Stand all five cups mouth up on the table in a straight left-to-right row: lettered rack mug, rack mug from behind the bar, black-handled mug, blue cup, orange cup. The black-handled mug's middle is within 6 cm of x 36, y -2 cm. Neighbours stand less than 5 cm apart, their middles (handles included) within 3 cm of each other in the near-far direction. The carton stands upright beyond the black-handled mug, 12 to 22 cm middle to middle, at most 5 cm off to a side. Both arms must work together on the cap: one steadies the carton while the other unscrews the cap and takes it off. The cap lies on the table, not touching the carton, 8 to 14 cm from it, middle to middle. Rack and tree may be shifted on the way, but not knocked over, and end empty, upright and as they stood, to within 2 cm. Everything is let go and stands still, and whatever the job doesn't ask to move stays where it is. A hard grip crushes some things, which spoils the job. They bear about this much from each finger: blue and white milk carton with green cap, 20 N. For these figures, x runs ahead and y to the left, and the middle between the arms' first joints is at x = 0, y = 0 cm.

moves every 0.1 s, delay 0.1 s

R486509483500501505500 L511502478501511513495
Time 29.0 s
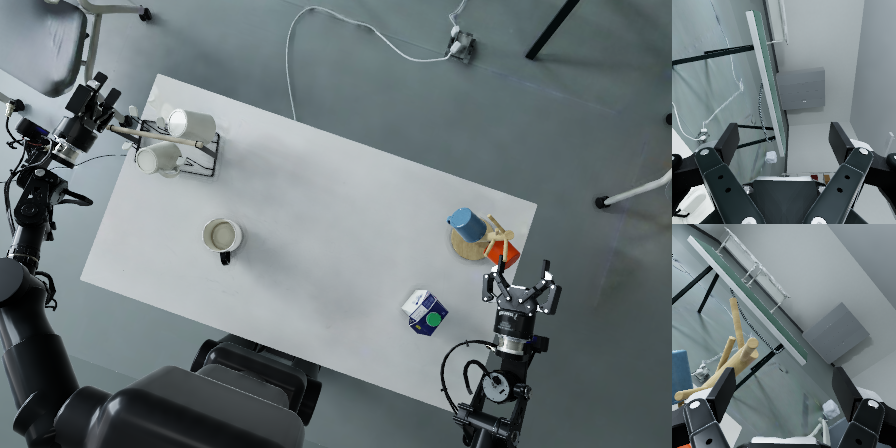C586 R592727252518503598569428489088e553705133 L374736345548508587517401500088e344704231

R472518466500503511500 L523504457501522525495
R463526458499504513500 L521504448501525530491
R462524459499504513500 L521504449502524530491
R460523461500505514500 L522506450503524529491
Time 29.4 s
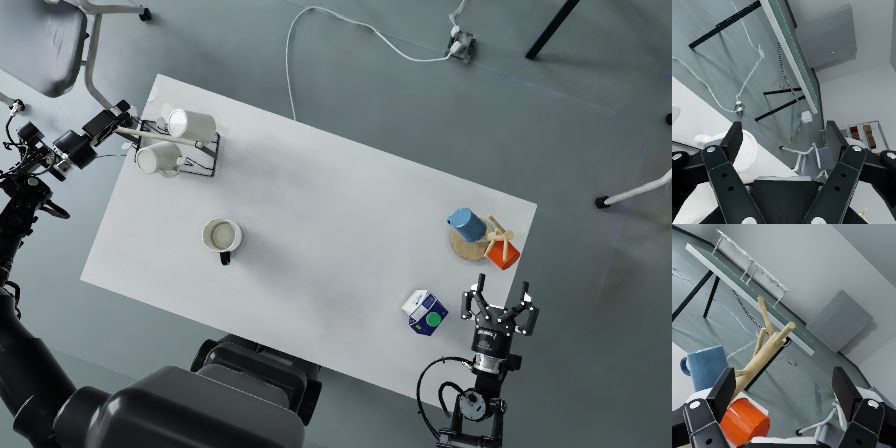C586 R581734239523505597578439485088e551703124 L384739328566528570548413490080e337696227

R459522462501507514500 L523510450502525528491
R456521464502509514500 L523514451502524527491
R455519465502510514500 L524516453502524527491
R454520466503512516500e461530466 L524521454502523526491
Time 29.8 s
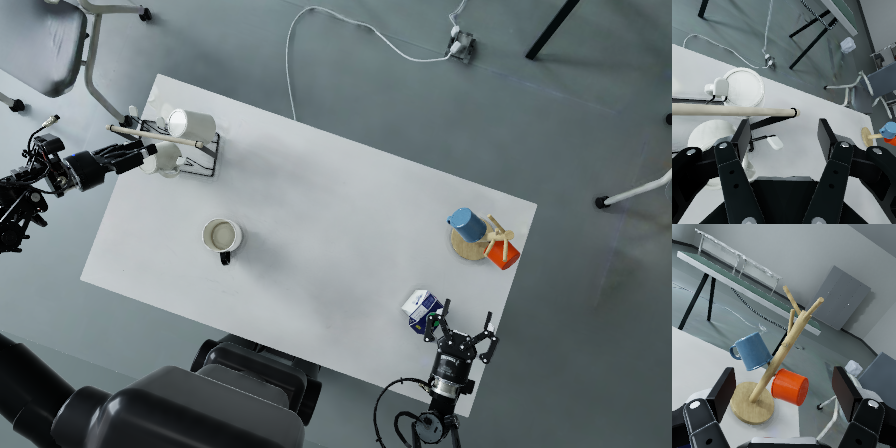C586 R565741224532507594585455474088e545703112 L393746307569556546572439466068e332686223

R454522467504513517500e448539465 L524523456502523525491
R462527468506516519500 L523528455501522525491
R465534471506517520500 L524529457502522524491
R472543475506518521500e432537490 L525532457501522523491
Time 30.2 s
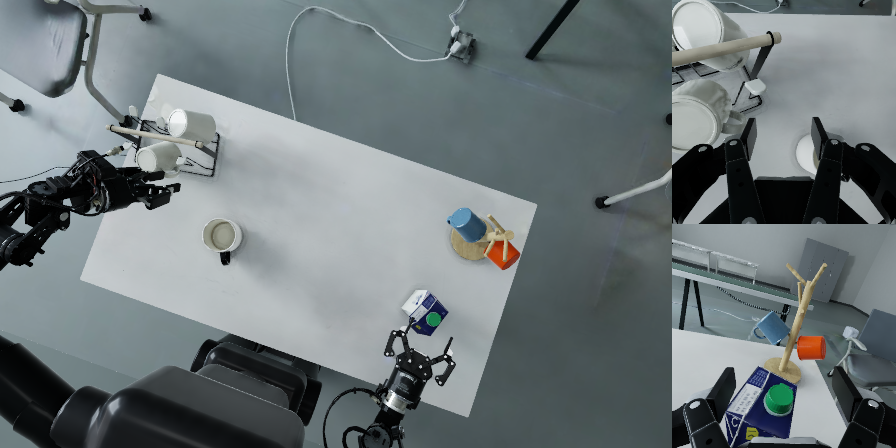C586 R547753210550511586586481453088e524717102 L402759287552581526574472439054e334683226

R479550477506519522500e433532498 L525534458501521522491
R489532487504511513500 L525535458501521522493
R495511496501503505500 L524536457501522522500
Re488501498 L517520474500514512500
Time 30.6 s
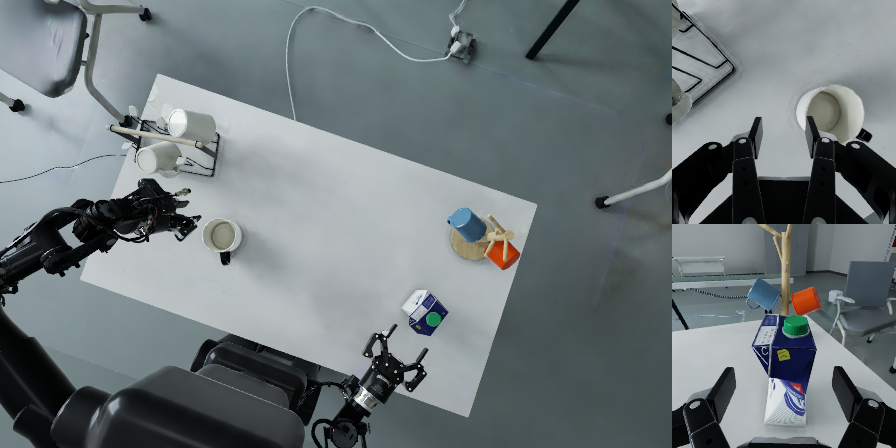C586 R542765204560518578579500439088e507726100 L409772272531594516562493421046e340686232

Re488501498 L510506490499505503500
hold
hold
hold
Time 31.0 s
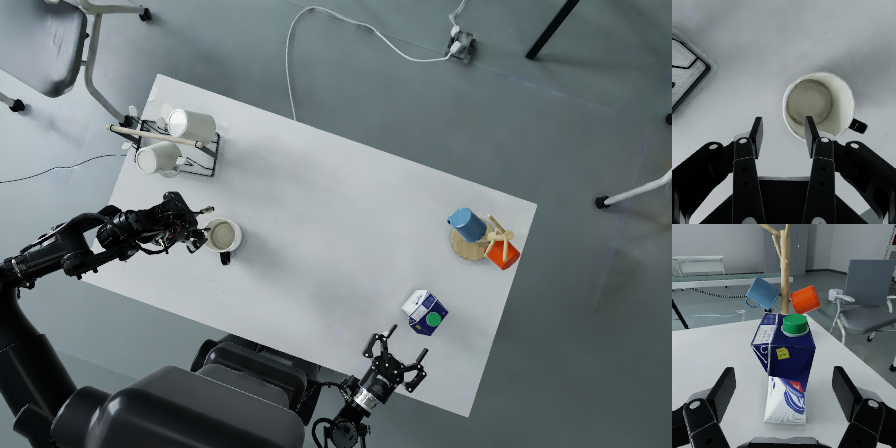C586 R542765204560518578579500439088e504726099 L412775268526596513555497417045e345688235

hold
hold
hold
hold
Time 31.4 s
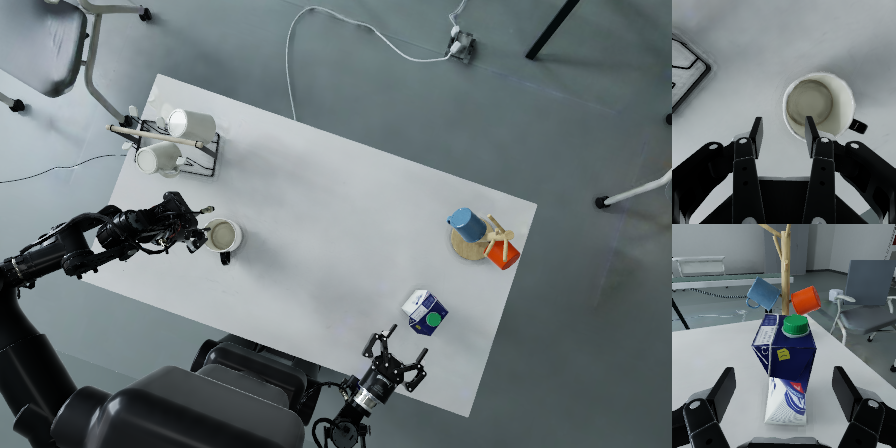C586 R542765204560518578579501439088e504726099 L413775268526596513555497417045e345688235

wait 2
L503510502
L506521504
L506527501
L506525500
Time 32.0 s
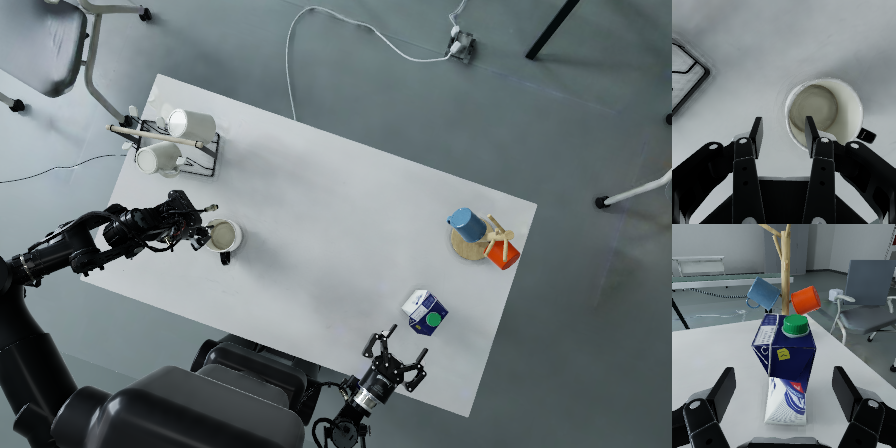C586 R542765204560518578579501439088e504726099 L414781270526596514555497417045e348691237

L505521500e512503506
L505518500e512501506
L503509502501500500460
L502503500501500500460
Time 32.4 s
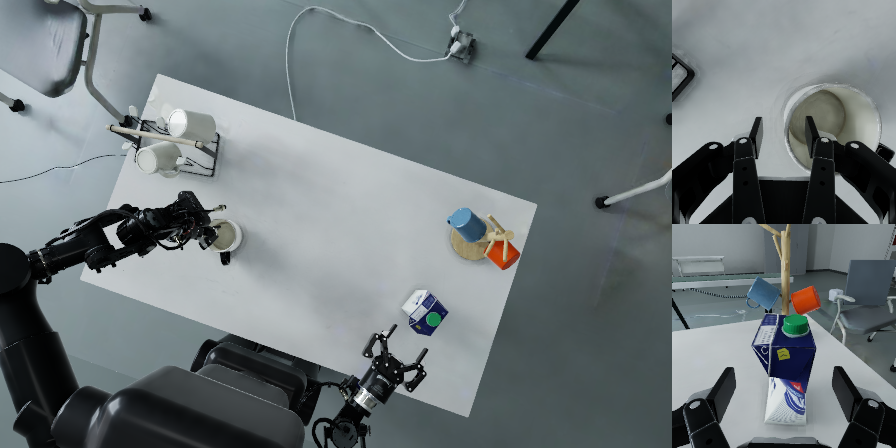C586 R542765204560518578579501439088e504726099 L416788270526596514556497417039e352693239

L500501499500500500468
L500501498499501500488
L500501499499501500492
L500501499500500500492
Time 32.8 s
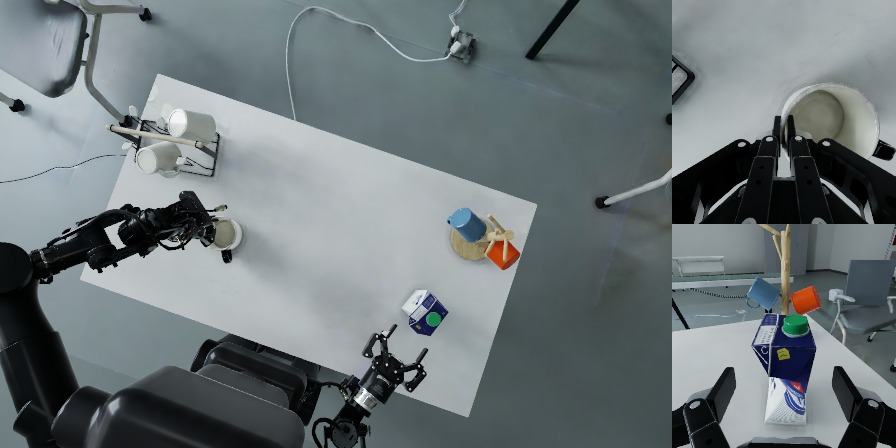C586 R542765204560518578579501439088e504726099 L416788270526596514555497417008e352693239

L500501498500500500492
L500501499
L499501499
hold
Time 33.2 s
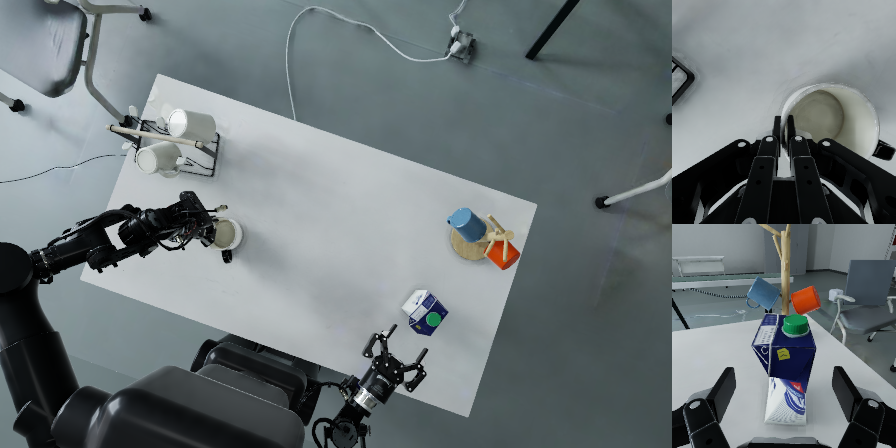C586 R542765204560518578579501439088e504726099 L416788270526596514555498417008e352693239

hold
L499492499
L499483499
L501473503
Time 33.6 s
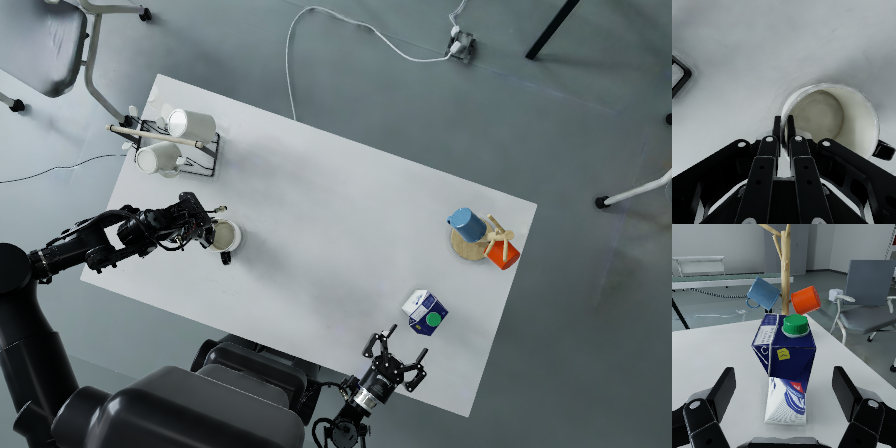C586 R542765204560518578579501439088e504726099 L415786268525596512555496417008e351691239

L503468505
L502479505e498484500
L502490505e501489501
L501496504
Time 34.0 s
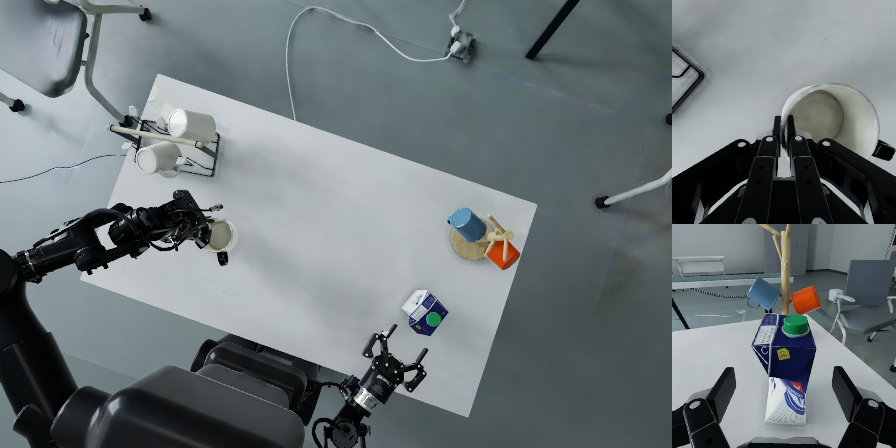C586 R542765204560518578579501439088e504726099 L416779269525596513555497417008e350687238

L502496503
L502497502
L502497503
L502498502
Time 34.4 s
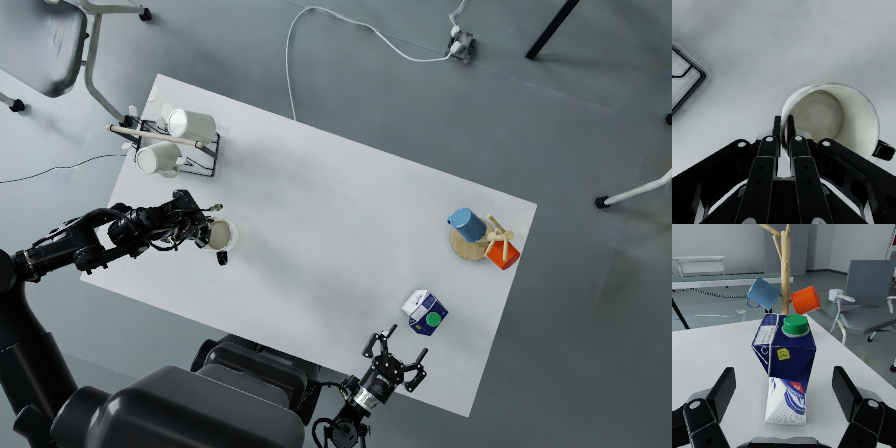C586 R542765204560518578579501439088e504726099 L416779269525596513555497417008e350686238

L501498502
hold
hold
hold
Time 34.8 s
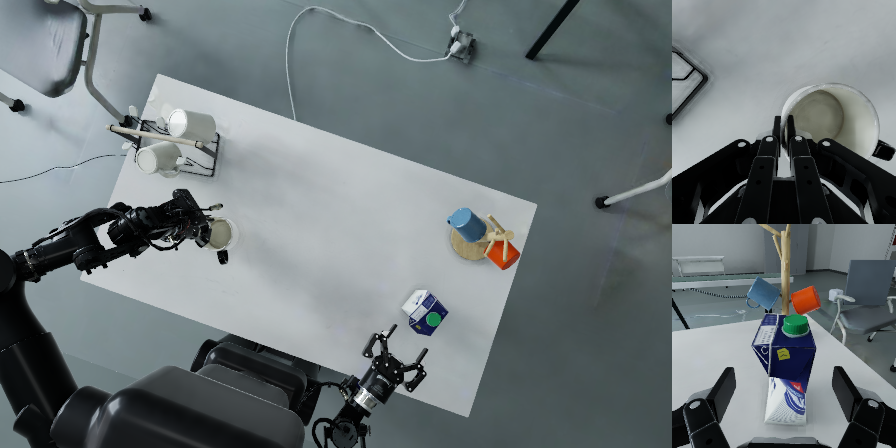C586 R542765204560518578579500439088e504726100 L416778270526596514555497417008e351687239

hold
R509502510 L524501490500504500492
R517504521 L549501481500508500492
R520503525e496519519 L567500472499512499492
R519503523e491518518 L566501473500512499492
R517504518 L564501474500511499492e555499512
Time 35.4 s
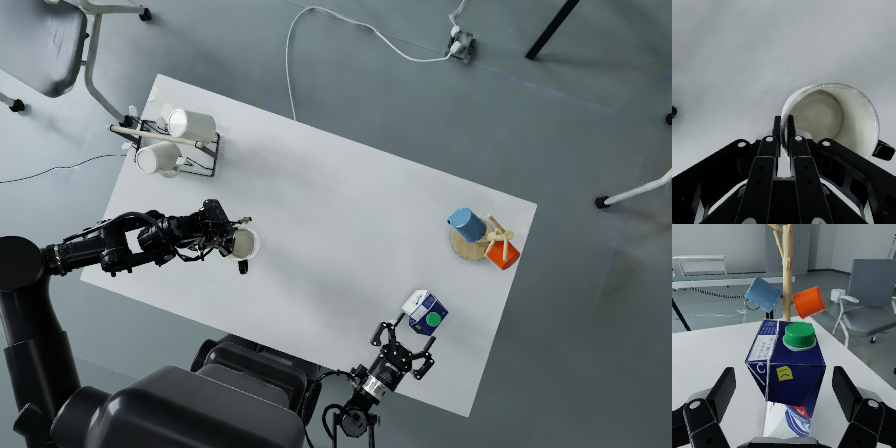C586 R547767211560518578579500439088e505730104 L434779263527596511547497412008e363689243

R514503517 L564501473500511500492e560495509
R508502510501500499495 L559503477501511500492
R503500504501500499495 L554507478500510500492
R500499501500500500491e493502501 L536514483500507500492
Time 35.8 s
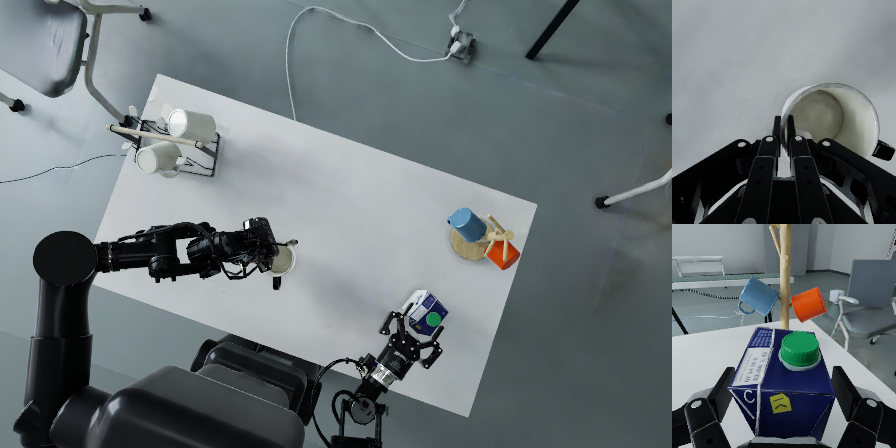C586 R552768216560518578579500439085e505734109 L458780254529596507534497406008e383690246

R500499501500500500491e492502501 L525517489500505500492e530505495
R501500500500501500491 L509520494e519503496
R501501500500500500491 L504517498
R500500501500500500491 L500510499
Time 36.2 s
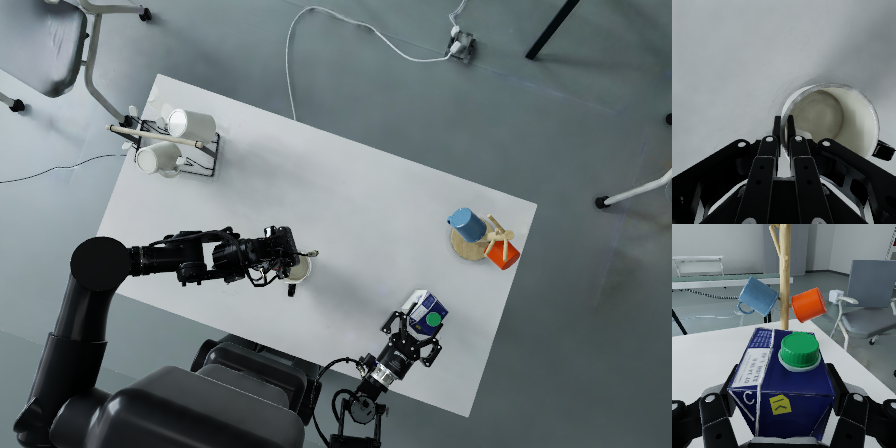C586 R552768216561518578579500438072e503735109 L466787251529596506528497404008e394693245

R500499501500500500491 L499505498
R500499500500500500491 L500501498500500500528
R500499500501500500491 L500501499500500500528
R500500500500500500491 L500502498500500500523
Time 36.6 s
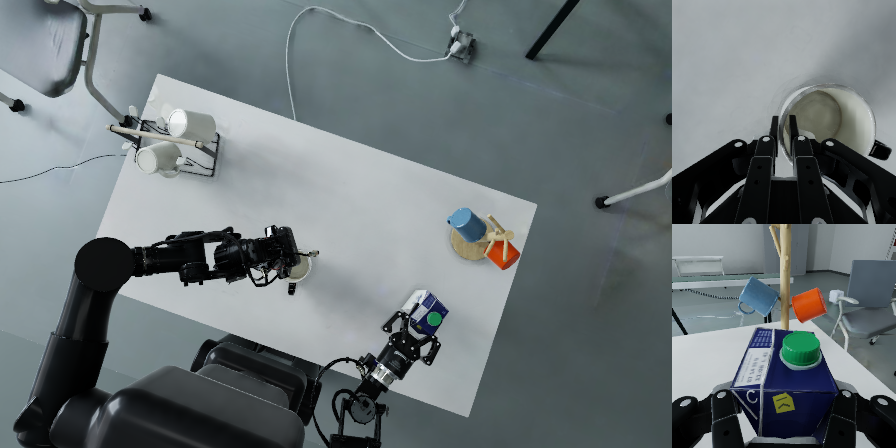C586 R552768217560517578579500439063e503735109 L466787251529596506529497404022e394694244

R500501500500500500495 L499502499500500500506
R500500500500500500495 L499502499
R500500500500500500495
R500500500500500500506
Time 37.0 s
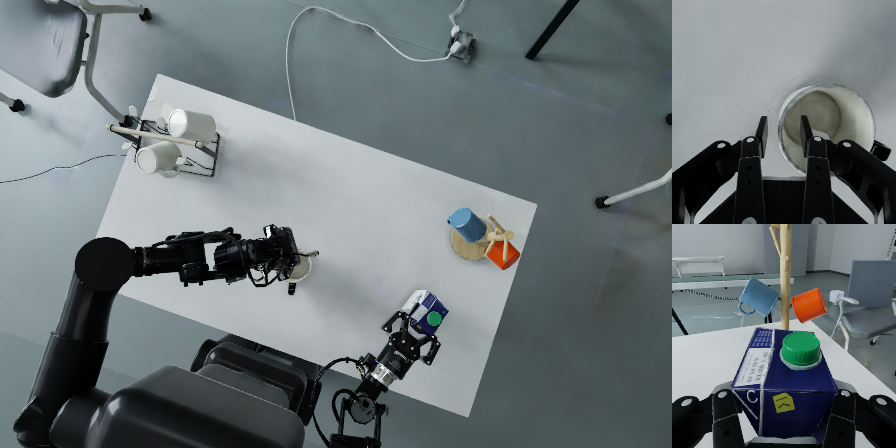C586 R552768217560517578579500439063e503735109 L466788251529596506529497404036e394694244

hold
hold
R499491500 L496486499
R497483501500499500500 L493473498
R485476503500492500500 L491462501501501500500
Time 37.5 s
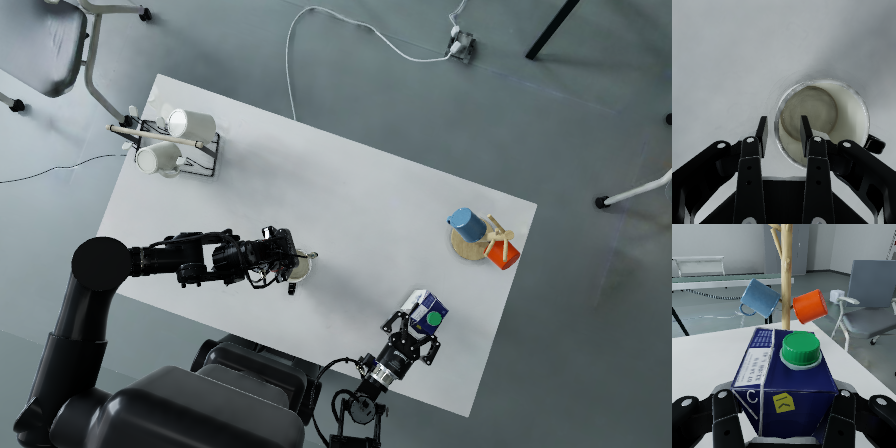C586 R551766217560518578579500439063e503734108 L465785249529596505528497404036e393691245

R474474506500487500500 L488459501501503501500e488462503
R457475508500478499500 L478460499502511502508e484456500
R445477508500472500500 L468462499503518504508
R439479505500469500500 L455469496504526506506
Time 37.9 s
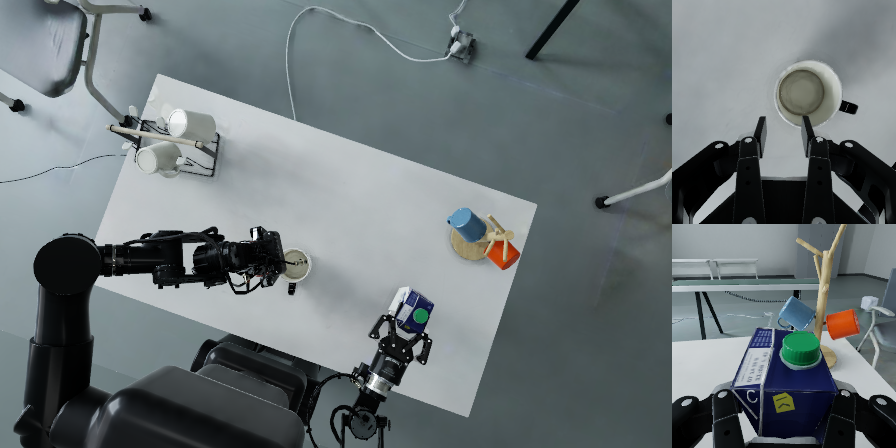C586 R538756220540517590591500459063e509727103 L458770247526596503517498401040e387678246

R437479504500468499500 L449473494505532507500
R437482502500468499500 L443476492504534508500e477452485
R436483501500468500500 L444475493504534508500e480449480
R436486501500469500500 L443474495505534509500
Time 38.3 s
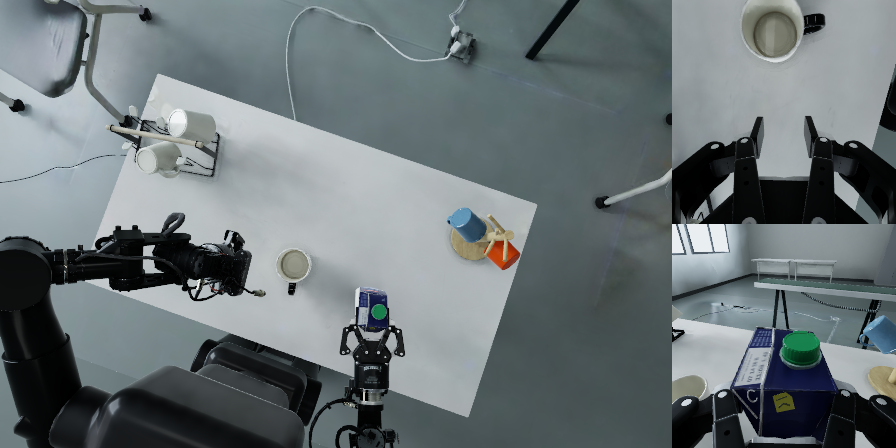C586 R512748221496517598600500504063e521718099 L437761243516599497469502405043e376662242

R436487502500470499500 L445475493505534508500
R435490503500472499500 L444475492505535508500
R435492504500474500500 L445475491504535507500e501443453
R435495506501476500500 L468482498504520505500
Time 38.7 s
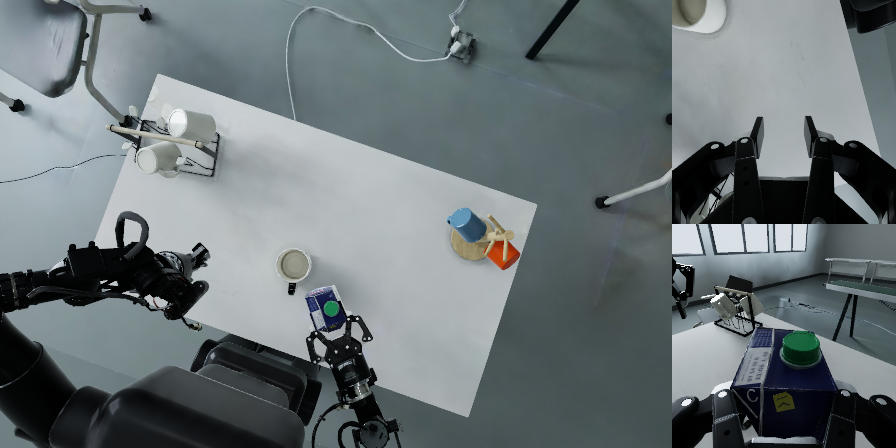C586 R485744222457518588590500544063e531718107 L413752239503600497426500433043e370646232

R435497508501477500500 L491491503503505502500
R436503511501480500500 L501498502
R437506512501482500500 Le515490491
R437511513500485501500 Le519488488
